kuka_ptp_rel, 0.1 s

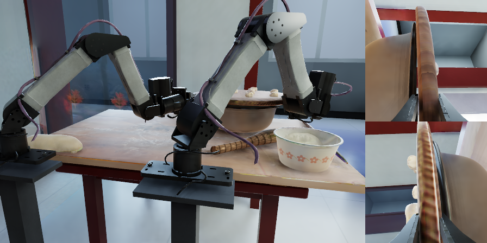R joints -49 130 69 49 -68 79, 444 -496 133, 94 34 -8, -8 -2 -100, 16. L joints -44 140 73 71 -16 -92, 471 -157 126, 89 -46 6, -3 7 100, 16. Camera -507 -332 294, 94 21 -26, 22 -98 0

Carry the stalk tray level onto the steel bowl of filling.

R: PTP_REL {A1 -0.01, A2 -0.08, A3 -0.06, A4 -0.59, A5 0.18, A6 -0.28}
R: GRIP(0.0)
L: PTP_REL {A1 0.01, A2 0.11, A3 -0.02, A4 0.06, A5 0.05, A6 0.06}
L: GRIP(0.0)
